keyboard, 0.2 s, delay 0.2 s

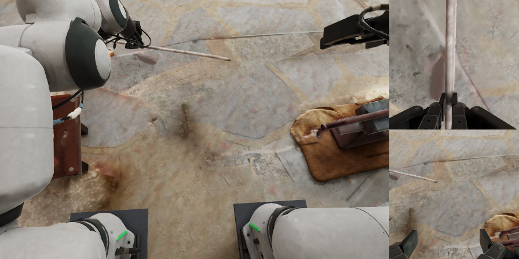R 300 310 301, -3 88 48, 100 1 5, 89. L -222 769 713, 26 95 19, 25 -25 94, 13. Camera 861, 3 93 36, 100 -3 0

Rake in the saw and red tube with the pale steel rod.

L> x13
